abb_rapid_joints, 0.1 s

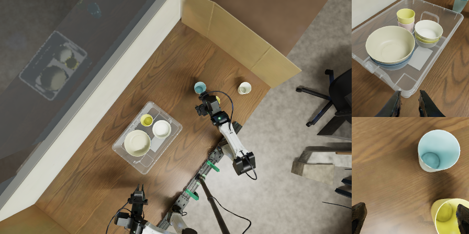R joints -28 71 50 -36 -4 -8, 286 -393 165, 51 -19 -84, -35 -94 1, 90. L joints 21 72 62 -60 59 68, 281 208 260, 48 -73 -49, -83 -55 1, 20. Camera 307 -146 1443, 5 -6 -100, -79 -61 0
T_ROB_R: MoveAbsJ [-27.7,70.7,50.2,-35.8,-4.1,-8.1], vmax, fine, tool0;
T_ROB_R: g_MoveTo 90.0;
T_ROB_L: MoveAbsJ [20.6,72.0,62.0,-60.3,59.2,67.5], vmax, fine, tool0;
T_ROB_L: g_MoveTo 20.1;

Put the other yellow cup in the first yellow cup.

T_ROB_R: MoveAbsJ [-34.5,68.5,46.5,-34.4,-7.2,-12.6], vmax, fine, tool0;
T_ROB_R: g_MoveTo 89.7;
T_ROB_L: g_MoveTo 20.3;
